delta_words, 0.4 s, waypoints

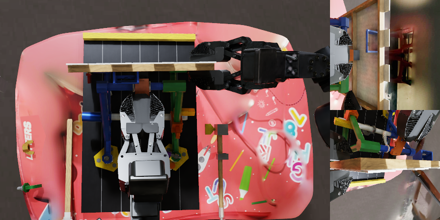R 114 674 183, -72 68 16, -3 -26 97, 15. L 7 628 104, -3 39 92, 100 0 4, 0. Camera 858, 8 99 14, 100 -8 0

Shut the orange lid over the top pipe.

R right 0 close 15 L down 16 near 7 tipaway 0
